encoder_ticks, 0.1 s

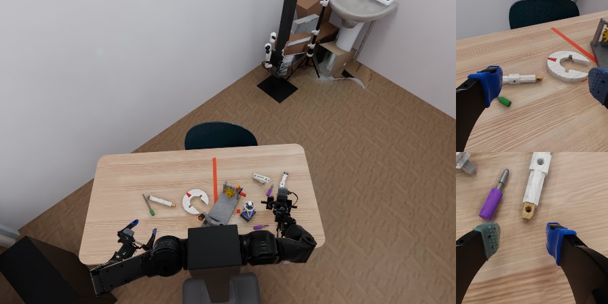R joints 10 54 -41 71 71 -20 3, 299 -309 51, 65 -17 -74, -24 -97 1, 46. L joints 31 -72 32 70 -45 -20 -74, 176 299 181, 86 -48 -14, -48 -87 3, 86. Camera -162 -38 1334, 50 -3 -86, -8 -100 -1
2163,2667,1576,2860,2851,1822,2078,46,2403,1234,2407,2842,1537,1820,1209,86

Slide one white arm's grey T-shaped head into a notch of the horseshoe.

2208,2630,1580,2823,2856,1787,2048,46,2402,1229,2409,2838,1536,1831,1233,87
